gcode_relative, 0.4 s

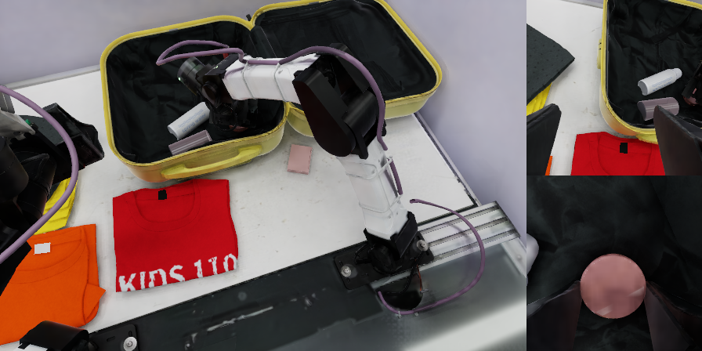R 424 -113 37, 51 -33 -79, -48 -88 5, 56. L 293 202 267, 97 -8 -24, -2 -97 25, 91. Camera -117 -8 719, 47 -15 -87, -31 -95 -1

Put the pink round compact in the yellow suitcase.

T1 G91 G1 X0.3 Y0.2 Z-1.0 A0.1 B-0.2 C0.3 S36.7
